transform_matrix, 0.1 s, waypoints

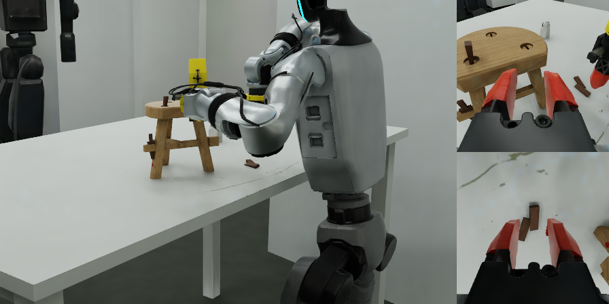R 187 -34 59, -2 1 -100, 28 96 0, 26. L 241 124 160, 63 -75 -18, -76 -65 0, 25. Camera -548 1095 352, 57 -79 -23, -81 -59 1
right matrix: -0.960 0.279 -0.016 0.187 0.279 0.960 0.007 -0.034 0.018 0.002 -1.000 0.059; gripper: 0.026
left matrix: 0.117 -0.764 0.635 0.241 -0.133 -0.645 -0.752 0.124 0.984 0.003 -0.177 0.160; gripper: 0.025

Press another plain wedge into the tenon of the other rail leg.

right matrix: -0.960 0.279 -0.009 0.190 0.279 0.960 -0.013 -0.038 0.005 -0.015 -1.000 0.055; gripper: 0.027
left matrix: 0.120 -0.759 0.640 0.241 -0.131 -0.651 -0.748 0.125 0.984 0.006 -0.178 0.159
